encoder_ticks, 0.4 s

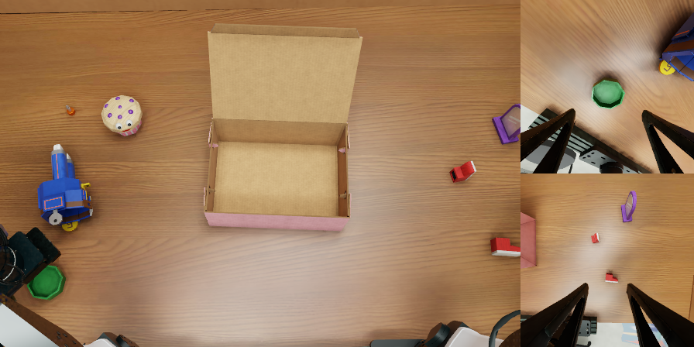R joints -40 82 77 -71 -12 -40, 241 -414 213, 33 0 -95, 1 -100 0, 50. L joints 49 87 52 -57 0 3, 157 427 72, -1 -2 -100, 71 -70 0, 85. Camera 23 42 902, 35 -1 -94, -3 -100 0
1592,2984,2929,1237,1910,1592,50,2604,3040,2644,1404,2043,2080,85

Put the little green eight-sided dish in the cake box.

1591,2985,2931,1237,1908,1591,50,2604,3049,2628,1431,2044,2116,86
